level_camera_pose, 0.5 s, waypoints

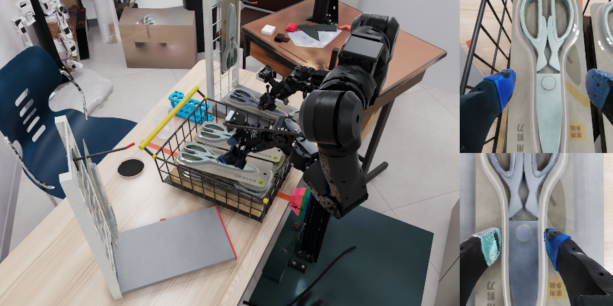R 116 901 1100, -50 80 35, 57 0 82, 38. L -11 796 773, -73 62 28, 36 0 93, 62. Camera 965, 0 72 69, 100 0 0
R529725525450580535557500582038 L497699443427562528536500593062

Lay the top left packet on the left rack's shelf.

R529725525451580535557500582014 L498709444442579522535499594056
